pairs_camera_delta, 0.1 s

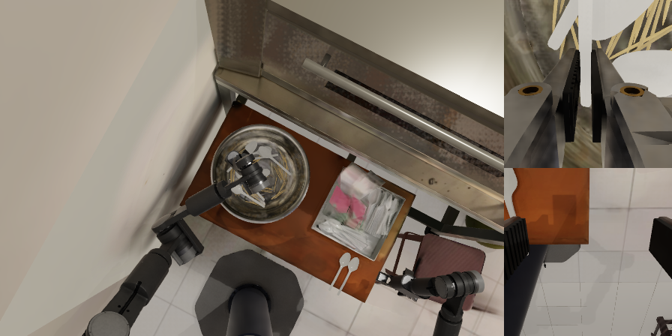R 444 386 1365, -11 27 96, 88 47 -3, 72. L -65 -10 1496, -14 3 99, 72 69 8, 7. Camera 1517, 1 -8 -100

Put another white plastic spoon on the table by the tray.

R: grip=+2 | L: position x=+2 y=-1 z=-2 rotation rx=+0.0 ry=+0.4 rz=+0.2 grip=-2
